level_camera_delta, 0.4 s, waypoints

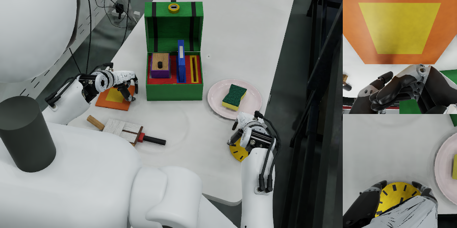R 185 900 652, -32 94 12, 35 0 94, 51, tips 10 94 191, 9 172 202, -6 116 148, -24 121 145, -43 126 152. L -127 918 836, 55 83 -11, 20 0 98, 23, tips 37 106 188, 39 161 196, 43 120 148, 60 122 142, 74 130 132. Camera 938, 0 77 63, 100 0 0

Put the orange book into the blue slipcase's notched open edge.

R500499500500500500505t499500500i500500500 L500510500500501500533t500490501i500511502
